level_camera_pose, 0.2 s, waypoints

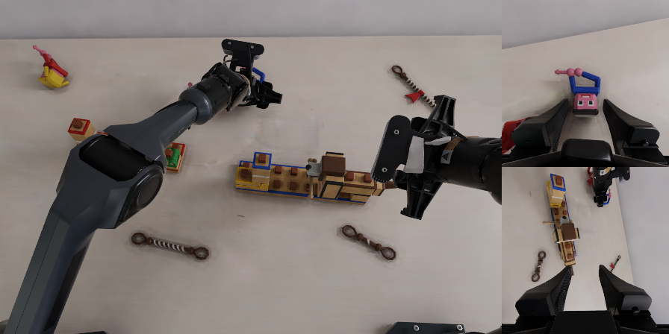R 223 496 288, -17 82 55, 26 -50 83, 47. L -2 673 552, 18 78 60, 96 0 -28, 61. Camera 698, 0 88 47, 100 0 0
R556624322483582555526450583047 L499668388518578560596500472061

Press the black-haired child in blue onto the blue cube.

R556624322483582555527450582048 L499668388519578559596498471002
